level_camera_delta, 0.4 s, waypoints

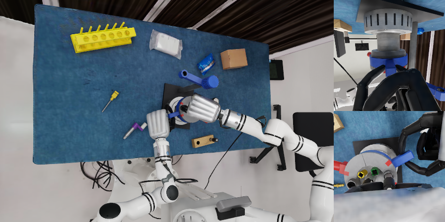R 450 778 69, 2 100 -2, -97 3 22, 17, tips -9 99 114, -28 114 144, -26 72 85, -38 80 64, -56 81 57. L 415 849 44, 92 22 33, -34 -1 94, 17, tips 21 98 106, 47 120 135, 41 79 83, 54 82 67, 68 86 54. Camera 967, 42 91 6, 91 -42 0

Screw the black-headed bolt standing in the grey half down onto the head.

R501501499500533500483t500500500 L500500500500500500483t500500500i500500500
